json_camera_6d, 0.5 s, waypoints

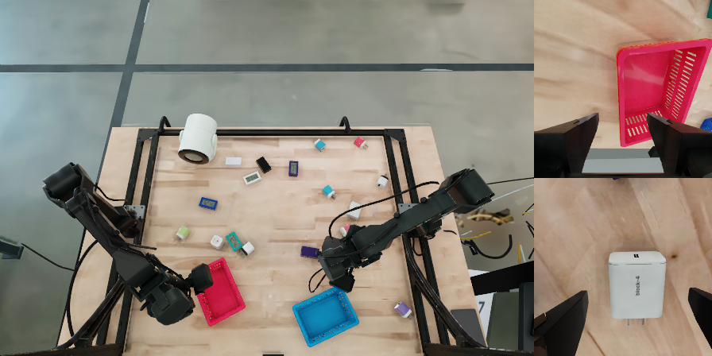R 237 256 965, 0 43 90, 42 -82 39, 66. L -205 327 888, 36 49 79, 86 -50 -8, 53. Camera 1027, 0 -43 -91
{"right": {"position": [0.237, 0.256, 0.965], "rotation": [-0.907, -0.381, 0.178, 0.420, -0.820, 0.388], "gripper": 0.066}, "left": {"position": [-0.205, 0.327, 0.888], "rotation": [-0.360, -0.713, 0.602, 0.860, -0.503, -0.081], "gripper": 0.053}}

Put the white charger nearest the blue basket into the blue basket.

{"right": {"position": [0.238, 0.267, 0.988], "rotation": [-0.907, -0.381, 0.180, 0.422, -0.820, 0.387], "gripper": 0.026}, "left": {"position": [-0.205, 0.327, 0.888], "rotation": [-0.360, -0.712, 0.602, 0.860, -0.503, -0.080], "gripper": 0.054}}
